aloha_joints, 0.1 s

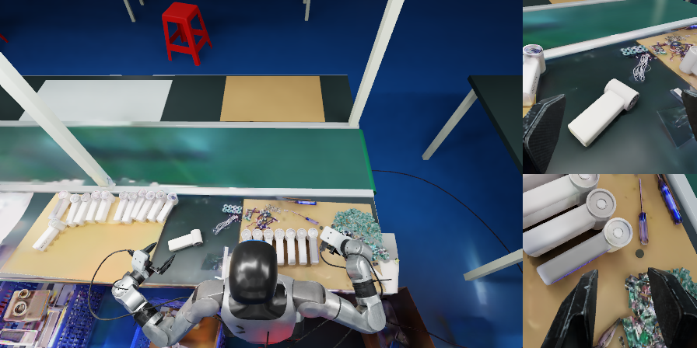R joints 18 -62 -35 -37 17 38 66, 222 -239 136, 50 39 -77, 82 -49 29, 35. L joints 27 44 63 4 -37 16 -84, 164 348 146, 84 -48 -25, -49 -87 4, 82. Camera -150 -32 1132, 55 4 -84, 3 -100 -2
[0.479, 0.765, 1.093, 0.061, -0.652, 0.275, -1.469, 1.00, 0.314, -1.079, -0.613, -0.645, 0.293, 0.664, 1.158, 0.43]

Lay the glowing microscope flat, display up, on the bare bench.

[0.479, 0.765, 1.093, 0.061, -0.652, 0.275, -1.469, 1.00, 0.178, -1.235, -0.343, -0.584, 0.155, 0.460, 1.114, 0.41]
